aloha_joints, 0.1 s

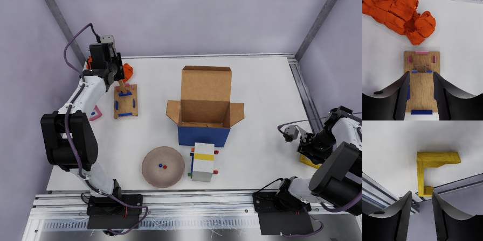R joints -36 75 46 -60 0 -97, 148 -452 59, 1 -1 -100, 88 -47 1, 29. L joints 0 99 78 -15 -5 -3, 491 321 186, 82 10 -57, 12 -99 1, 35. Camera -137 47 855, 50 1 -86, -1 -100 -2
[0.002, 1.725, 1.369, -0.256, -0.095, -0.059, 0.42, -0.624, 1.316, 0.797, -1.053, -0.002, -1.699, 0.34]

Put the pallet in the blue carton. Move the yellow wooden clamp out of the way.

[0.004, 1.750, 1.343, -0.165, -0.098, -0.052, 0.43, -0.637, 1.325, 0.750, -0.952, -0.007, -1.712, 0.33]
